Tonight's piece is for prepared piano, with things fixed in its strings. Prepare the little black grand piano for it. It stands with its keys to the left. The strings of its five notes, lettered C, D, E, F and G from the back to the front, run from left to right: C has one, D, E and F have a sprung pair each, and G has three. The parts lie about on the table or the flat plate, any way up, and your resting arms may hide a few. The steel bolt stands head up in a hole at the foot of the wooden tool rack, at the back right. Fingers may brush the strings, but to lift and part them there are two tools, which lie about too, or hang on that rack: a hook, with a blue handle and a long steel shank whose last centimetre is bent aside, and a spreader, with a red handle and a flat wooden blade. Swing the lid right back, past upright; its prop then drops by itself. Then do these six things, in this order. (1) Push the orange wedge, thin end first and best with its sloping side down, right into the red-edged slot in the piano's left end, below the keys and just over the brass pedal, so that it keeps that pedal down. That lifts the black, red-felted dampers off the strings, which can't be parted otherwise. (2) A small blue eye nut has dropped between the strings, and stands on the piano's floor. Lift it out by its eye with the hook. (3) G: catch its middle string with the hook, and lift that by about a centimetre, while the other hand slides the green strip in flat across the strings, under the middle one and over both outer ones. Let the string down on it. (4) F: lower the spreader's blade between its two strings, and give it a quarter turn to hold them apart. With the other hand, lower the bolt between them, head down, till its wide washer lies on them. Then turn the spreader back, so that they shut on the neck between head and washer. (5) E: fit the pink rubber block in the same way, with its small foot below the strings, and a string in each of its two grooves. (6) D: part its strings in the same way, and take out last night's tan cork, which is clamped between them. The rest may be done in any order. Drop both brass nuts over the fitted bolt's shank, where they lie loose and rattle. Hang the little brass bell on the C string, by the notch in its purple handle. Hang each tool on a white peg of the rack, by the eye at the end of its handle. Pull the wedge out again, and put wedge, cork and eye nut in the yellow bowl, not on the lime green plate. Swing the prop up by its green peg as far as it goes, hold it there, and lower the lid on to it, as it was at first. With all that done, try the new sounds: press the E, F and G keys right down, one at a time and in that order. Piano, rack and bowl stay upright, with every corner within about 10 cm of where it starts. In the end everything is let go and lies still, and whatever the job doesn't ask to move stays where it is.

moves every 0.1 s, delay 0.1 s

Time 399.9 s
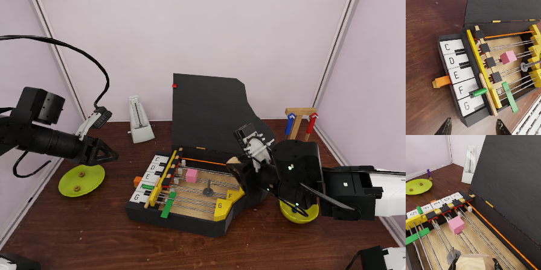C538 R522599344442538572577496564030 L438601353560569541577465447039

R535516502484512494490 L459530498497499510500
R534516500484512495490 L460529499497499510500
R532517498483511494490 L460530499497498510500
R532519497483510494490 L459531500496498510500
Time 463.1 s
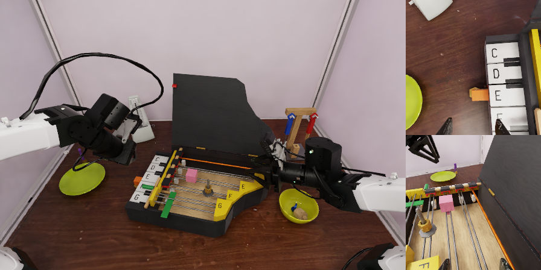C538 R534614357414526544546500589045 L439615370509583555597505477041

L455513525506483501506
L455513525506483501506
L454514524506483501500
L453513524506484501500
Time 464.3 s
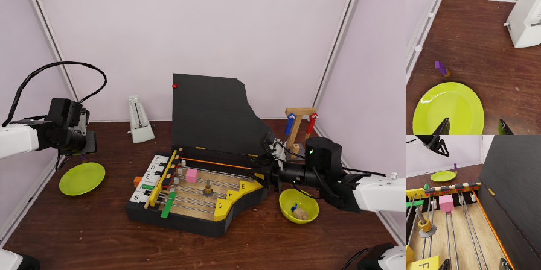C538 R534614357414526544546500589045 L399620387483572567597501523047

L466520517501488501500
L470520515501489500500
L475519514501491500500
L474520515501490500500
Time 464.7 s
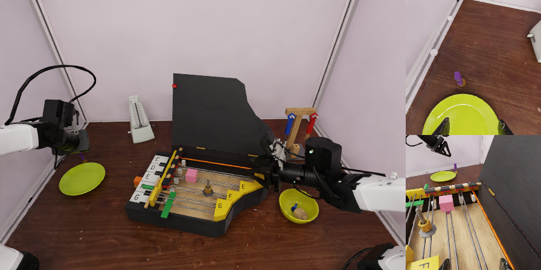C538 R534614357414526544546500589045 L391623391477570567595501532047

L476522514501491500500
L480520512500492500500
L483516510501493500500
L486516509500494500500
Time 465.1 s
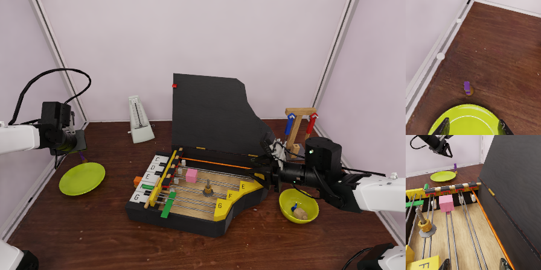C538 R534614357414526544546500589045 L387625394475570567593500535047

L489517508499495500500
L490520508499496500500
L491520508499497500500
L491519509499497500500
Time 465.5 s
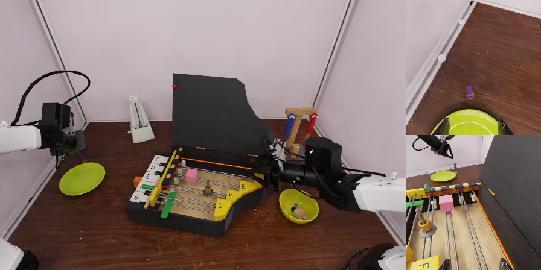C538 R534614357414526544546500589045 L385627395474569567593500537047

L493518506498497500500
L494517504498498500500
L495515503498498500500
L495513503
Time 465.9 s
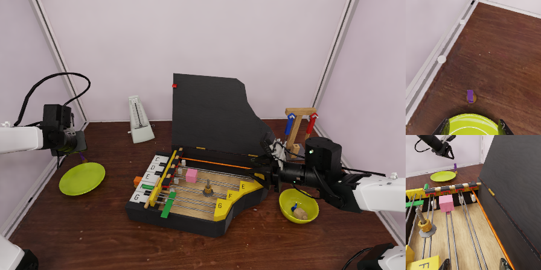C538 R534614357414526544546500589045 L384628396473569567593500537047

L495514502498498500500
L495514502498498500500
L495514502498498500500
L495514501497498500500
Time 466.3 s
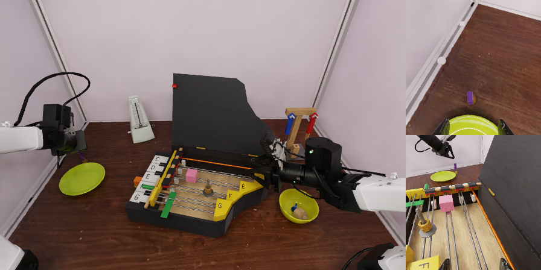C538 R534614357414526544546500589045 L384628397473568568593499537047

L495515501497498500500
L495515501497498500500
L495515501497498500500
L495515501497498500500
L495515501497498500500
L495513501497498500500
L497508501
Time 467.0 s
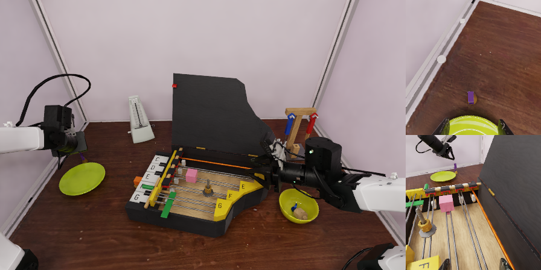C538 R534614357414526544546500589045 L384631397473571565592500538047

L498501501
L499498501
L499498501
L499498501
L499498501
L499498501
L499498501
L499498501
hold
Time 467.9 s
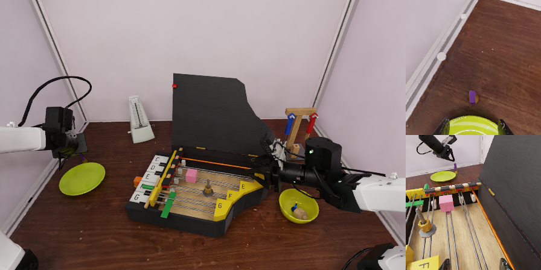C538 R534614357414526544546500589045 L383632397473571565592500538047

hold
L498503503
L496508507501498500500
L494515511
L493519513500497499500
L493517513
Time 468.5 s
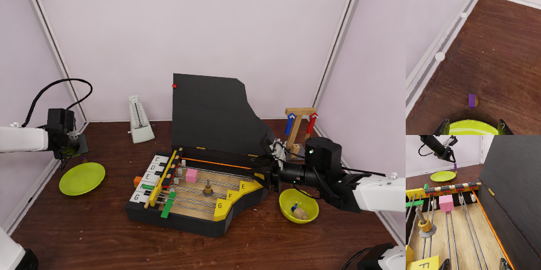C538 R534614357414526544546500589045 L382638399472572564592500540047

L494509512
L496502512503499499500
L496498513504499499500
L497499513503499499500
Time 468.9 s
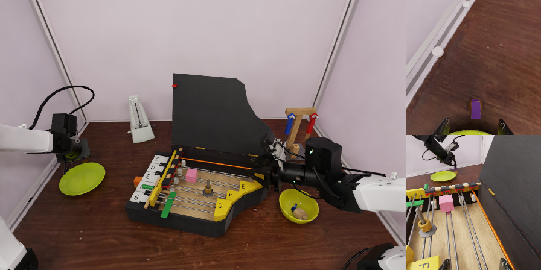C538 R534614357414526544546500589045 L381641400471572563591500541047

L498502512
L498502510
L498502509
L498502509
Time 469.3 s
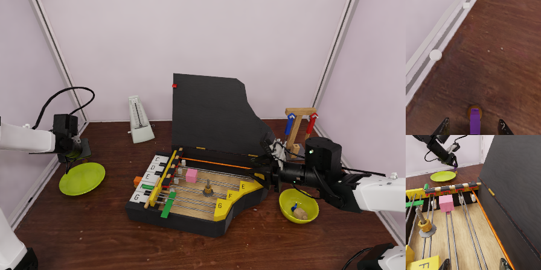C538 R534614357414526544546500589045 L380643402471572563591500542047

L499500508
L500498507
L501496506
L501495506
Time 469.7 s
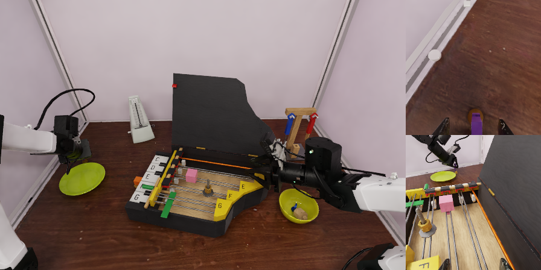C538 R534614357414526544546500589045 L380644403471572563591500543047

L501495505
L501495505
L501496505
L501496505
L500496505
L501496505
L501496505
L501496505
L501496505
L501496505
L501497504
L501499502
hold
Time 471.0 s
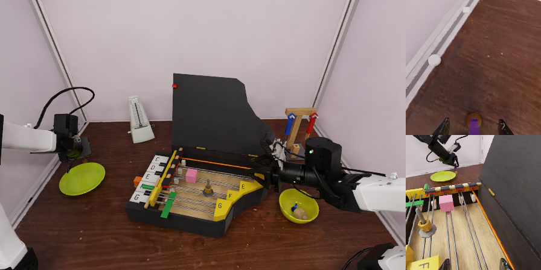C538 R534614357414526544546500589045 L379643404471571564590499543047

hold
hold
L501501500500501500460
L501501500500501500460
L501500500500501500468
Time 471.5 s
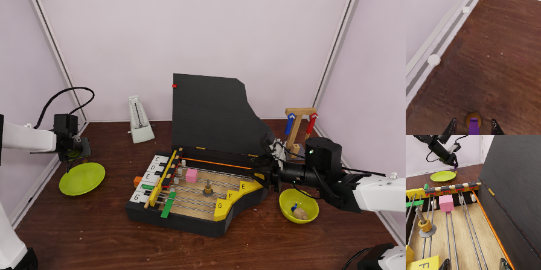C538 R534614357414526544546500589045 L380643404471571564591499542008

L501500500500501500493
L501500500500501500494
L501500500500501500494
L501493500
L501486499
L505470499500502500494
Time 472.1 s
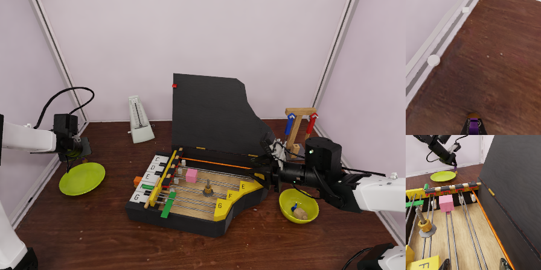C538 R534614357414526544546500589045 L380643404471571565591498542007

L510455497
L526445491500505501494
L543438485501508501494
L552449480500509501494
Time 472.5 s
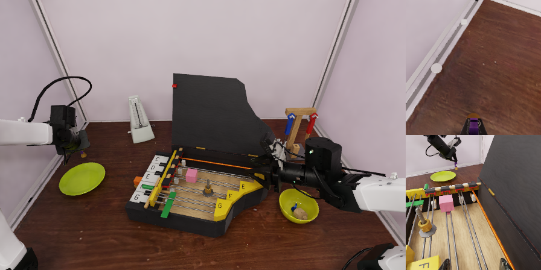C538 R534614357414526544546500589045 L386628405475569568593497537007

L553463478498508501494
L545474478496506501494
L527485481496502502494
L527483481497502502494
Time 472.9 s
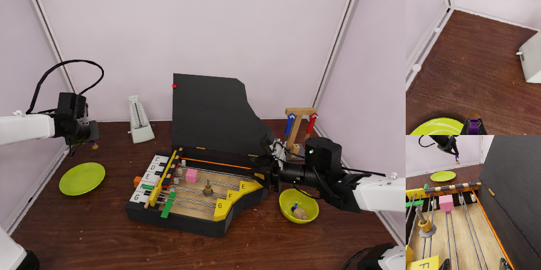C538 R534614357414526544546500589045 L400622402482571568596497529007

L530479481499503502494
L538474481500504502494
L531475484501503502494
L530476484501503502494
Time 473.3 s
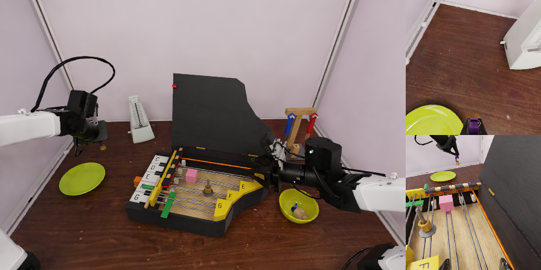C538 R534614357414526544546500589045 L411618399486571569597497523007

L529478482501503502494
L535478480501504502494
L530480483501503502494
L529478483501503502494
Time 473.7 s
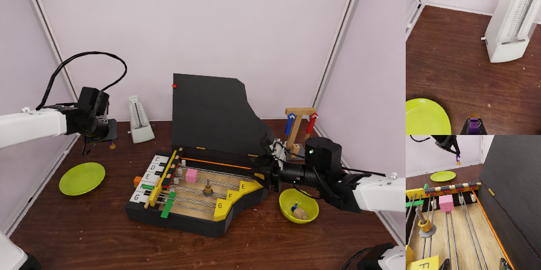C538 R534614357414526544546500589045 L421616397490572569599497517007

L529479483501502502494
L535479481501503502494
L529483483501503502494
L528486483500503502494
